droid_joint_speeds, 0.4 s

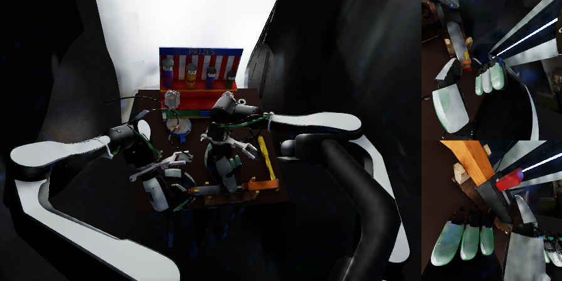R joints -15 -99 86 3 -79 -32, 264 -48 50, -91 32 -27, -29 1 96, 29, tips 45 99 68, 47 45 73, 21 76 6, 35 73 -11, 48 72 -25. L joints 33 -70 76 133 -93 98, 268 64 49, 20 -65 -73, -94 7 -32, 20, tips 31 -94 72, 31 -46 74, 20 -73 13, 36 -71 1, 49 -73 -16. Camera -34 159 800, 52 -20 -83, -16 -98 13

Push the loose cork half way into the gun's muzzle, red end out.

[0.00, 0.00, 0.00, 0.00, 0.00, 0.00, 1.00, 0.000, 0.000, 0.000, 0.000, 0.000, 0.000, 0.000, 0.000, 0.000, 0.000, 0.000, 0.000, 0.000, 0.000, 0.000, -0.02, -0.03, -0.02, -0.01, 0.03, -0.06, 1.00, 0.000, 0.000, 0.000, 0.000, 0.000, 0.000, 0.000, 0.000, 0.000, 0.000, 0.000, 0.000, 0.000, 0.000, 0.000]
